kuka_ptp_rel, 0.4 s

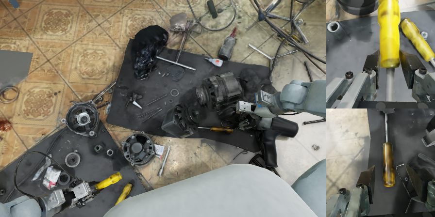R joints 1 19 -94 84 46 8 -29, 290 -333 95, 9 51 -85, 91 -38 -13, 45. L joints -6 -24 116 -95 -34 -21 4, 213 224 96, 11 -64 -76, -99 -17 -1, 26. Camera 100 13 1183, 29 -9 -95, -31 -95 0

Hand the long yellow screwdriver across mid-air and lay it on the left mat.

R: PTP_REL {A1 -0.40, A2 -0.01, A3 0.33, A4 -0.32, A5 -0.11, A6 0.12, A7 -0.11}
R: GRIP(44.3)
L: PTP_REL {A1 3.59, A2 -2.25, A3 -0.34, A4 3.79, A5 -0.03, A6 -2.49, A7 -1.98}
L: GRIP(0.0)
